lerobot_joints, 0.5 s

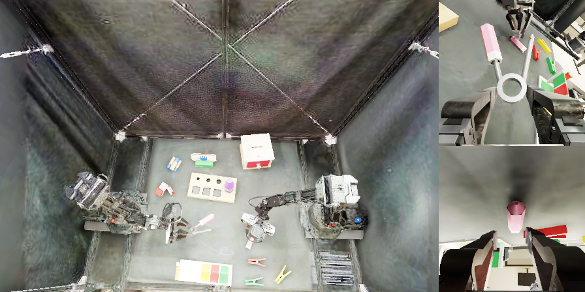R joints -4 8 46 69 42 -128, -103 -133 42, -61 29 -74, -40 -92 -3, 35. L joints -28 -2 73 -29 -51 -26, -88 139 91, -8 -92 -39, -83 -15 54, 38. Camera -231 -4 1239, 44 2 -90, 3 -100 -1
{"right_j1.pos": -4.2, "right_j2.pos": 7.9, "right_j3.pos": 46.0, "right_j4.pos": 69.1, "right_j5.pos": 41.5, "right_j6.pos": -127.8, "right_grip.pos": 67, "left_j1.pos": -28.2, "left_j2.pos": -2.1, "left_j3.pos": 73.3, "left_j4.pos": -28.7, "left_j5.pos": -51.1, "left_j6.pos": -26.2, "left_grip.pos": 71}

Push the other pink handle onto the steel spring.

{"right_j1.pos": -4.5, "right_j2.pos": 8.2, "right_j3.pos": 46.7, "right_j4.pos": 69.3, "right_j5.pos": 41.7, "right_j6.pos": -128.0, "right_grip.pos": 69, "left_j1.pos": -28.2, "left_j2.pos": -2.1, "left_j3.pos": 73.3, "left_j4.pos": -28.7, "left_j5.pos": -51.1, "left_j6.pos": -26.2, "left_grip.pos": 0}
